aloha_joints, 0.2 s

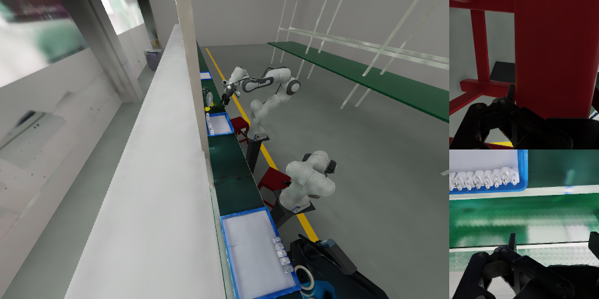R joints -4 -63 -8 -161 -3 126 -8, 346 -441 388, 47 2 -88, 1 100 3, 88. L joints -145 99 -13 -81 85 100 -94, -225 101 -348, 62 -68 -38, 26 -28 93, 87. Camera 562 686 1021, -14 -67 -73, -98 21 0
[-2.539, 1.732, -0.235, -1.422, 1.486, 1.743, -1.636, 1.00, -0.072, -1.105, -0.136, -2.809, -0.049, 2.203, -0.141, 1.00]

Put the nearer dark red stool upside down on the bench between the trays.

[-2.544, 1.734, -0.233, -1.420, 1.487, 1.739, -1.630, 0.54, -0.072, -1.105, -0.136, -2.809, -0.049, 2.203, -0.141, 1.00]
